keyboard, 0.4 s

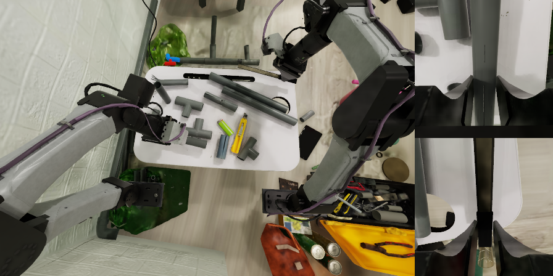R 268 552 354, -28 96 8, 30 1 95, 20. L -160 559 135, 44 89 -8, -24 3 -97, 29. Camera 608, -3 98 22, 100 3 0

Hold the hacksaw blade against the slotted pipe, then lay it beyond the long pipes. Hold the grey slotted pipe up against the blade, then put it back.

R> d1 f22 s1 x20 L> f12 x29
